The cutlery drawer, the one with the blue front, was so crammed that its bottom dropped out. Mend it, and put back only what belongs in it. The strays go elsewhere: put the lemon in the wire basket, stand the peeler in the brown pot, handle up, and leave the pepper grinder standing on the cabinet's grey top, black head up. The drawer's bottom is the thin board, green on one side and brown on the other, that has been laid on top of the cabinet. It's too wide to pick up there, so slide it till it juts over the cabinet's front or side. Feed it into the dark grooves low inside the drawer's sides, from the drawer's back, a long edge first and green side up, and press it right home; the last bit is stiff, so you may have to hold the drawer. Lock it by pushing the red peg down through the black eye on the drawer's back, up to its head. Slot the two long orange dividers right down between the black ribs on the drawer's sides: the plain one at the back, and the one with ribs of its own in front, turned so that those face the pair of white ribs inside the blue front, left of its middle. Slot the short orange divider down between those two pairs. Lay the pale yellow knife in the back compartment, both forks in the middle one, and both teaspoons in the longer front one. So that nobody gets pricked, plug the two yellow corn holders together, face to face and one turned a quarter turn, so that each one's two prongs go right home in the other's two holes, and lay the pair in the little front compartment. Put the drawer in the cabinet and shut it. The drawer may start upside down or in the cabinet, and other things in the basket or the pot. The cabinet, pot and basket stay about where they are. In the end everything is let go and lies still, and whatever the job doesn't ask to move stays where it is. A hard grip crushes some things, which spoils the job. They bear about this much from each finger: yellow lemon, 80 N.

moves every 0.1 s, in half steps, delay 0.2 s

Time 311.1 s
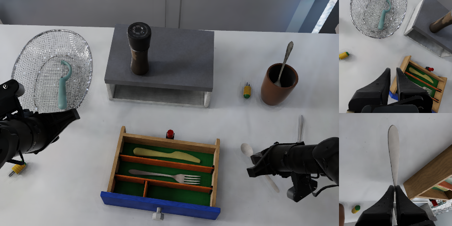C561 R557699331459587528416477450004 L449654329513584553589467532010

R436470477501468504498
R430468474501464504497
R440468479503468503498
R434468476500464503498
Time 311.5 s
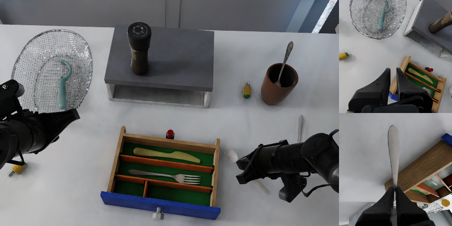C561 R547697327454587519426474438004 L449654329513583554589466532010

R430468474500462503498
R441472478500468503497
R438476473498466504498
R432478470497464503498
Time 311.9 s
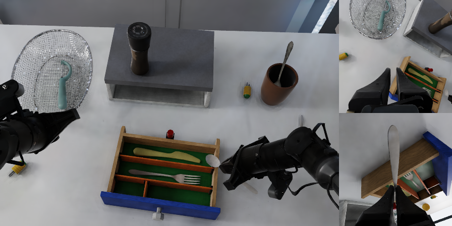C561 R535693324450586509440473424004 L449654329513583554589466532010

R442480475498468501497
R438478470497466503498
R438478470497466503498
R443480474497468503497
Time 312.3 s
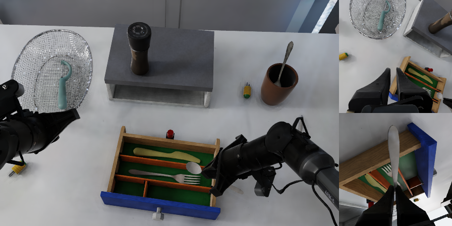C561 R525691319448585499455471415004 L449654329513583554589466532010

R450482476497470503498
R458484480498474501498
R463484483498478501497
R470486485498480501498
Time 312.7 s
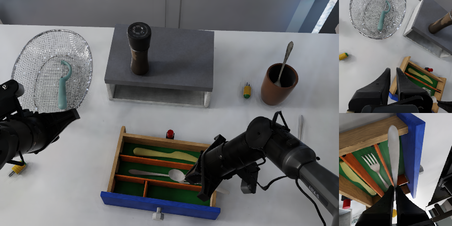C561 R515689315447584489470469410004 L449654329513583554589466532010

R476488489498484501498
R481488489500486500497
R484488490501488502498
R485488491501488502498
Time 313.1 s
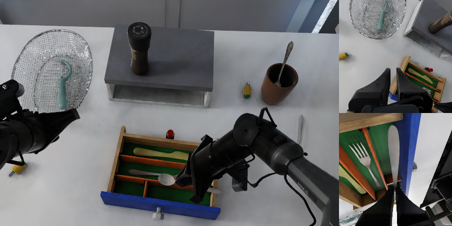C561 R510688313448584483478468408004 L449654329513583554589466532010

R484488493498488501497
R484488493498488501498
R491490495500492500497
R497492497
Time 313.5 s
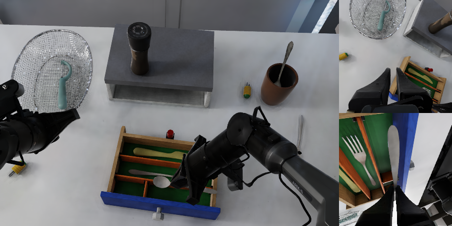C561 R507687312449584481483468407004 L449654329513583554588466532010

R499492498
R500492500
R500492500
R500490500
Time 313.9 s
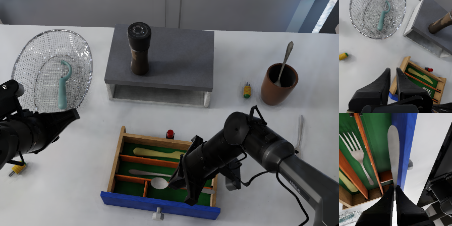C561 R506687312449584480484468407004 L449654329513583554588466532010

R500492500
R500492500
R500490500
R500492500
R500492500
R500492500
R500492500
R500492500
R500492500
R500494500
R500496500
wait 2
